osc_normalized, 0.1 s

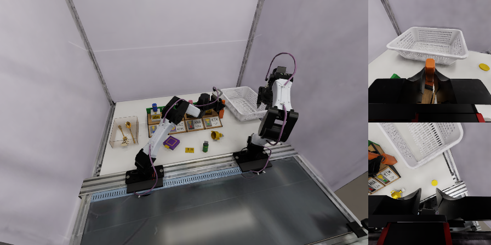R 179 -415 228, 50 -26 -82, -46 -89 0, 44. L 379 -270 120, 27 -96 1, -96 -27 0, 20. Camera -432 176 756, 72 -14 -68, -19 -98 0

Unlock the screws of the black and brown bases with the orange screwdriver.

[0.000, 0.000, 0.000, 0.000, 0.000, 0.000, 0.01, -0.001, 0.007, 0.106, 0.000, 0.000, 0.000, 1.00]
